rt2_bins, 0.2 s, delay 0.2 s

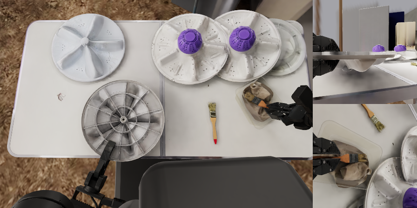R 315 -361 73, 29 36 -89, 78 -63 0, 11. L 158 218 71, 94 -33 -4, -4 1 -100, 15. Camera 148 57 892, 20 1 -98, 4 -100 0

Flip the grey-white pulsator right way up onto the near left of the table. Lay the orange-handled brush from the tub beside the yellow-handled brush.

0 126 132 139 129 125 119 255 127 147 131 128 130 141 255
